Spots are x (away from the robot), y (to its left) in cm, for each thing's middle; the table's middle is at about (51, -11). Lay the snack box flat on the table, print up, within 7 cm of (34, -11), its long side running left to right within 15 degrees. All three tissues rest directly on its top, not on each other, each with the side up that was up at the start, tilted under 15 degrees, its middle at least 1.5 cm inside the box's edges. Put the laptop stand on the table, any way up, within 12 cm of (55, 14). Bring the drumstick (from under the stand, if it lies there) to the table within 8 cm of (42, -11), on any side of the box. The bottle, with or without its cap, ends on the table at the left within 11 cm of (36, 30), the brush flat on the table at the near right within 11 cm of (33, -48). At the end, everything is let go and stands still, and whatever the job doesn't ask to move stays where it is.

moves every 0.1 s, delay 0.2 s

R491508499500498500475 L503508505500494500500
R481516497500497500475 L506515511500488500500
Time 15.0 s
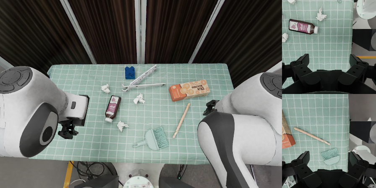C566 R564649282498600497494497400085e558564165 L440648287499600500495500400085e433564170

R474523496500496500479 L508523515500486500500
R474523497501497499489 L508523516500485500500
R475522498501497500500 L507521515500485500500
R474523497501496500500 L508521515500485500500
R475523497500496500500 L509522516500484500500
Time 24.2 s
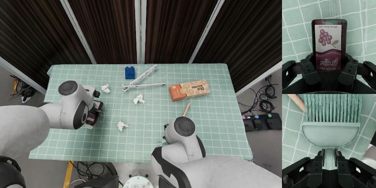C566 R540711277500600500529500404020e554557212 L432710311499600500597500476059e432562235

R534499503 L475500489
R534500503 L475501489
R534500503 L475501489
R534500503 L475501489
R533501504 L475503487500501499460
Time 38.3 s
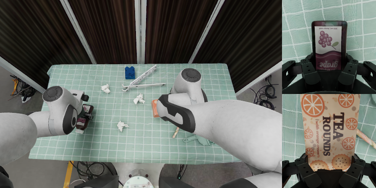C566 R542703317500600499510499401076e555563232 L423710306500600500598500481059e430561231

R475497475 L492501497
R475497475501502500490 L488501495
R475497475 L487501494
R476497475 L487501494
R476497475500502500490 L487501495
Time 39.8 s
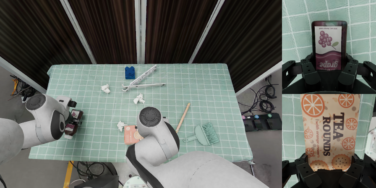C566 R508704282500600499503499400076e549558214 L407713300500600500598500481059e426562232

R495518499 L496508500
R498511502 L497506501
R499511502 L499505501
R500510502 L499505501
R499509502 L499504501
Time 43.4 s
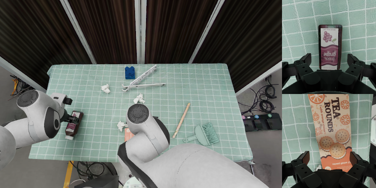C566 R496702287500600500482500402085e546560219 L406702300499600500598501482076e429559222

R471498513499514499500 L501493498
R472499513499514499500 L501494498
R484500507500507500500 L501497498
R487499506500506499500
R487498507500509500500
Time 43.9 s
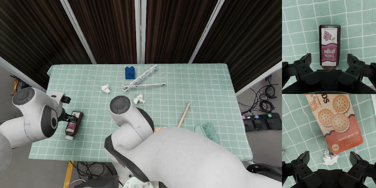C566 R482702293500600499460499408085e542563227 L406698300499600500598501482076e431558218

R482499508500509500500
R489500504499504499500
R494500503500503499500
R493498504500505500500
R490499504500504500500
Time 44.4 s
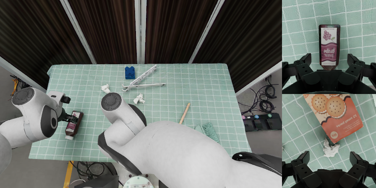C566 R476702296500600499449500414085e539565231 L406698300500600500598500482076e431558218

R492499503499503499500
R494498503500503499500
R494498503500504500500
R494500502500504500500
R495500502
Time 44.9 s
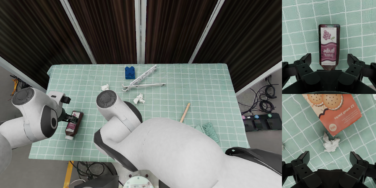C566 R472701298500600500443500418085e537567232 L406698299500600500598500482076e431558218

R497499501
hold
R501498500
hold
hold
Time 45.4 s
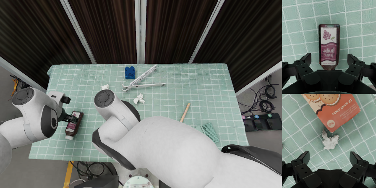C566 R471702298500600500442500419085e536567233 L406698299500600500598500482076e431558218

hold
hold
hold
hold
R501509498500500500480
R503519496500500500480
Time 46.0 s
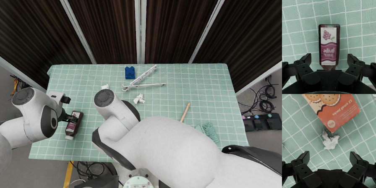C566 R471701298500600500442500419085e536568234 L406698299500600500598500482076e431558218

R502526496500500501484
R501523499500500501494
R500516500
R500508500
R499508500
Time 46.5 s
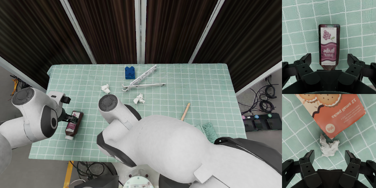C566 R472711297500600499442499418065e534570237 L406698299500600500598500482076e431558218

R499509501
R499510501
R499510501
R499508502
R499508502
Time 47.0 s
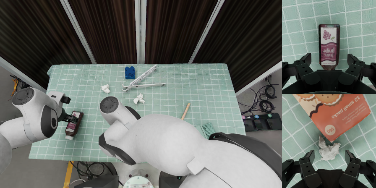C566 R472715296500600499442499418065e533572239 L406698299500600500598500482076e431558218

R499508501
R499505501
R499502501
hold
hold
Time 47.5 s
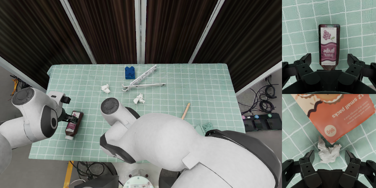C566 R472717296500600499442499418065e532573241 L406698299500600500598500482076e431558218

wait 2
R499501501500500500462
R499500501500500500462
R500500500500500500466
R500500499500500500476
R500500499500500500485
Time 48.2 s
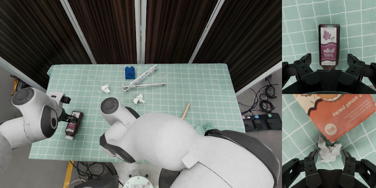C566 R472717297500600499442499418041e532573241 L406698299500600500598500482076e431558218

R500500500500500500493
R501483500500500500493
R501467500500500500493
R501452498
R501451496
